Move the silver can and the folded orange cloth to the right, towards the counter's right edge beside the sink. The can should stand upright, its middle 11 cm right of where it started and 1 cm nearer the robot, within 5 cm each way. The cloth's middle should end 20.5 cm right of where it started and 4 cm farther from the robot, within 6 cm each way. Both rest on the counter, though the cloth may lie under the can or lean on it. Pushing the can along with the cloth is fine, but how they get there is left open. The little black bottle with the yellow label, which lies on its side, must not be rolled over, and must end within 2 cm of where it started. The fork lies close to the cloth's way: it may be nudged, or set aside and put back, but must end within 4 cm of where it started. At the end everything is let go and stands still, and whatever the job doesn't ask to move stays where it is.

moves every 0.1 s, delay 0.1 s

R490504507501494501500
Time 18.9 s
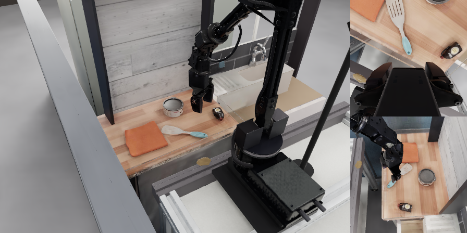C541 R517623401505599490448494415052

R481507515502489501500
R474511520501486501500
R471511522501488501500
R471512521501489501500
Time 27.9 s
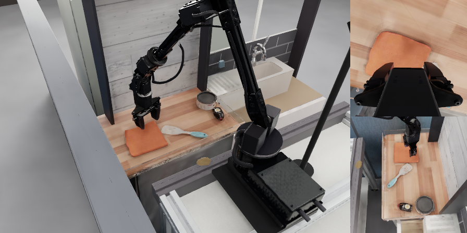C541 R477639400501600499430500429047

R481507484500508501500
R484506488500508501500
R486506490500507500500
R488505492500506500500
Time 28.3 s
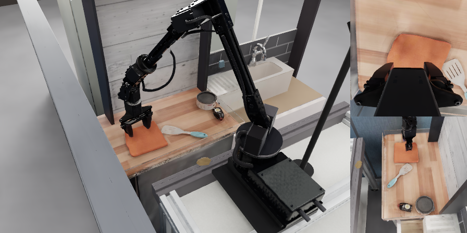C541 R471641395501600499421500439047

R491504494500504501500
R492504495501506501500
R492504495500510500500
R492503495500511500500
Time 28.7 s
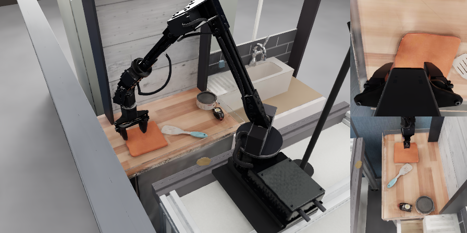C541 R468642392501600499414500448047

R494503497501506500500
R495503498501508500500
R495503498500515500500
R496502499500509501500
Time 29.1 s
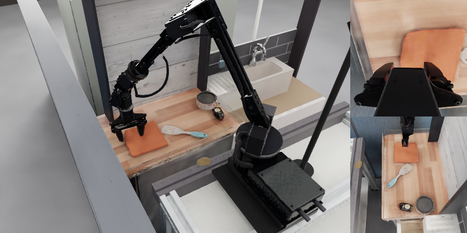C541 R466642391500600499407500463047

R498502500
R498502501
R498502501
R499502501
R499502501
R499502500
R499502500
R498502501
R499502500
hold
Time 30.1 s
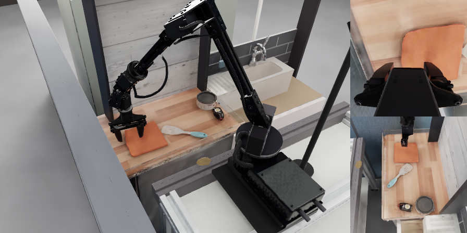C541 R466643390501600499405500468047

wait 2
R497507500500499500500
R495514500500498500500
R496516500
R497514499500498500500
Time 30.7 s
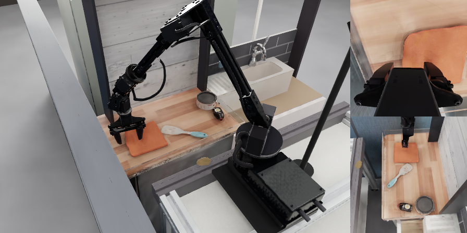C541 R465646391501600499405500468047

R498511500
R499509500
R499505500500499500460
R500504500500500500460
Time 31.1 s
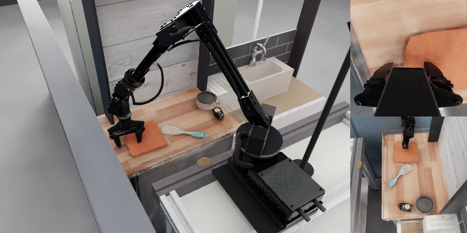C541 R464648391500600499406500467039

R500504499500500500468
R501505499500500499488
R501505499500499499492
R502504499500499500492
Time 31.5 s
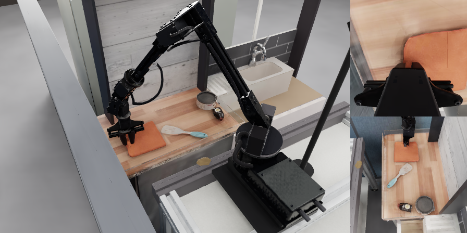C541 R464648391500600500406500467009

R502504498500499500492
R502494499
R502483500
R505468502
R507456503
R511450507
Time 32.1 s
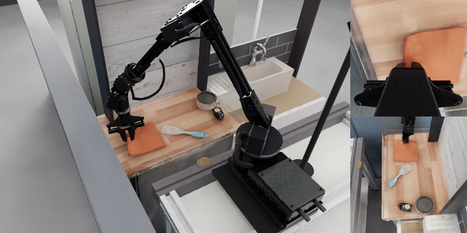C541 R465642390500600499406500467009

R515450510
R519453513
R520455514
R517465511
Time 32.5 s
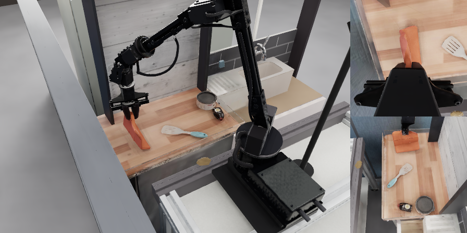C541 R469623393500600499406499466009

R514472509
R509486506
R505495504
R504499502
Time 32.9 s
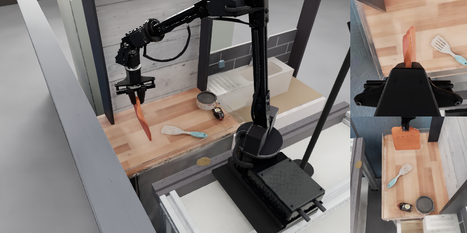C541 R473615395499600499406499467009

R504499501
R504499501
R503499502
R503499502
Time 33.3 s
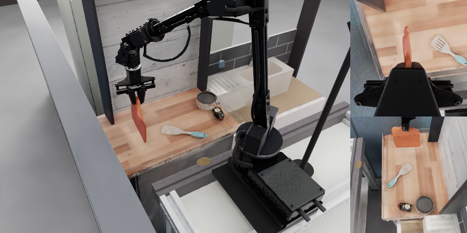C541 R473615395499600499406499467009

R504499502
R504499502
R503499502
R504499501
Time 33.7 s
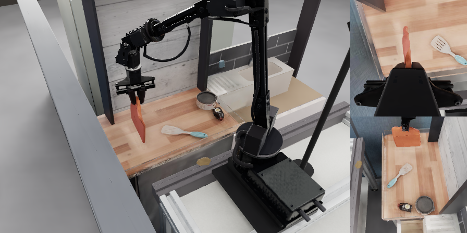C541 R473615395499600499406499467009

R504499502
R503499502
R503499502
R504499501
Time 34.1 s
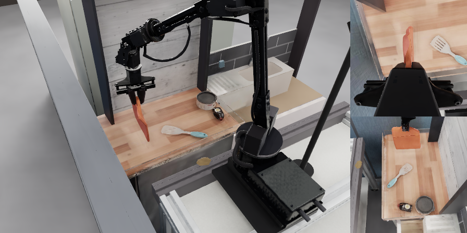C541 R473615395499600499406499467009

R509499511500502499492
R514498522500504499492
R520498531500505499492
R523499536500505499492
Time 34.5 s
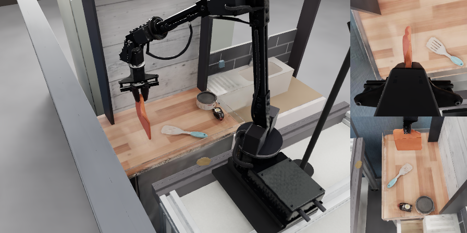C541 R476615399500600499405499469009

R520498534501505500492
R520499533500505500492
R521499534500504499492
R522499537500505499492
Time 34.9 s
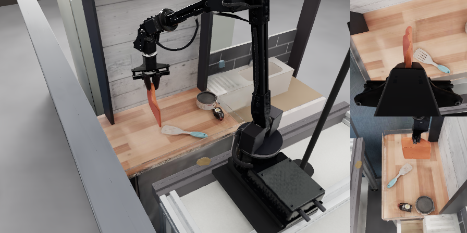C541 R482614411499600499404499474009

R517500527500504500492
R519501526500504500492
R523501529500504499492
R522501528500505499492
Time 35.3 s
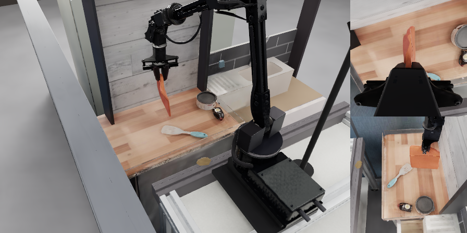C541 R488614422499600500402499478009

R529505524500505499492
R534506520500504500492
R531505516500505500492
R533507513500505500492
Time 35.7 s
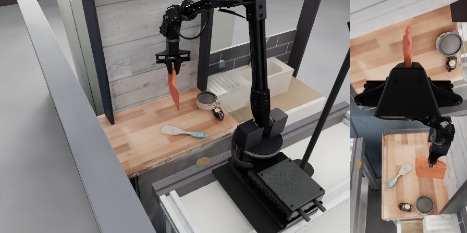C541 R498614430499600500401499484009

R536511510500504499492
R530510506499504499492
R525508506
R523509505
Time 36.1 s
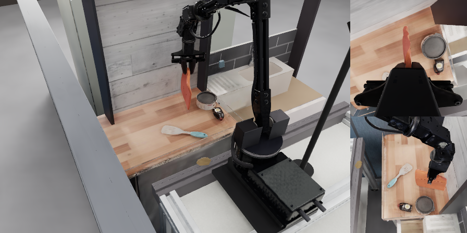C541 R508617434499600500401499488009

R513511502
R502512499
R487514495
R477515492
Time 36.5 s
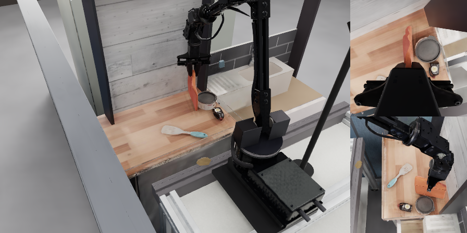C541 R511620435499600501401499489009

R470519489
R468523490
R479517493
R481519493
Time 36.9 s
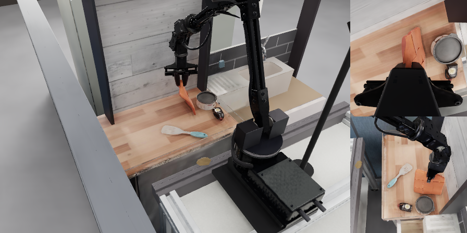C541 R501628431500600499401500488009

R478524495
R481523495
R483527494
R483530496
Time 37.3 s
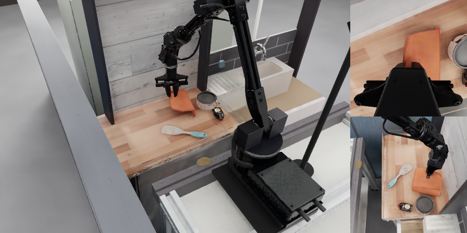C541 R494636429500600499401500488009

R489521497
R493518496
R493517499
R494513500500500500520
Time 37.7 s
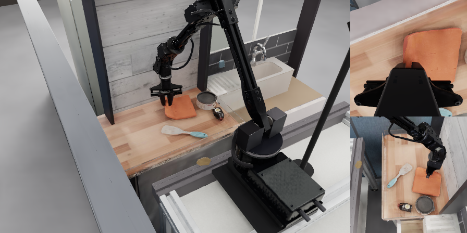C541 R490644429500600499401500488009

R497507499500499500520
R497500500501500500515
R497497500
R498487499
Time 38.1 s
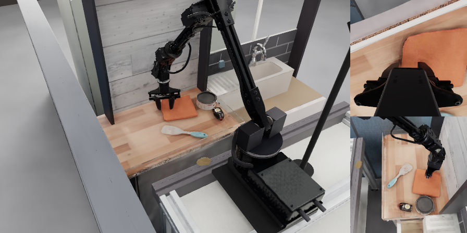C541 R489647428500600499401500488027

R498477500
R500462497
R501452494
R501456493
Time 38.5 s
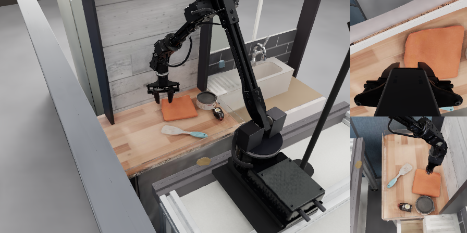C541 R489637428500600499401500488027

R501464491
R502480493
R501492497
R502499498
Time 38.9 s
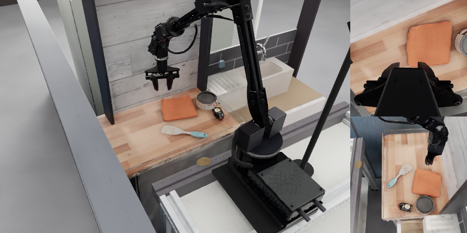C541 R488626426499600500401499488027

R502499498
R502499498
R502500498
R502500498
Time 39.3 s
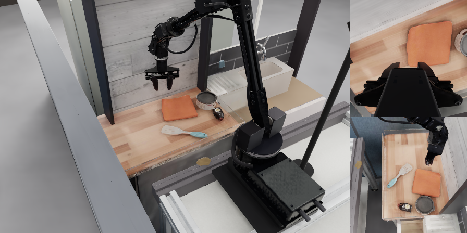C541 R488626426499600500401499488027

R503500498
R503500498
R502500499
R502499499
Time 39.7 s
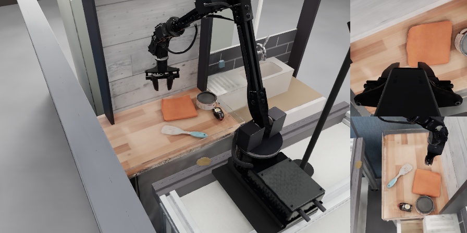C541 R488626426499600500401499488027

R502499499
R502500499
R502499499
R502499499
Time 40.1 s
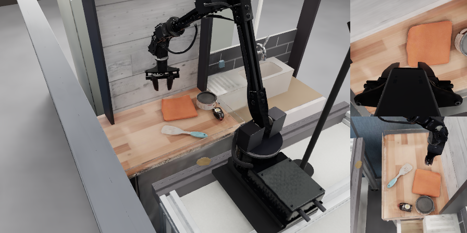C541 R488626426499600500401499488027

R502500499
R502499499
R502499498
R502499499
R502500499
R502499499
R502499499
R502499499
done
